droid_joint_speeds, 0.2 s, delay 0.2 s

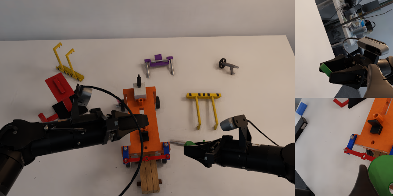R joints 8 67 -39 74 54 -51, 253 -92 208, 35 80 -50, 42 -60 -68, 41. L joints -18 71 -59 -81 57 29, 262 35 337, 27 -94 -22, -34 -31 89, 29. Camera 15 26 813, 54 -2 -84, -3 -100 0

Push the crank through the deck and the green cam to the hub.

[0.03, 0.04, -0.18, 0.04, 0.09, -0.59, 1.00, 0.00, 0.00, 0.00, 0.00, 0.00, 0.00, 0.72]
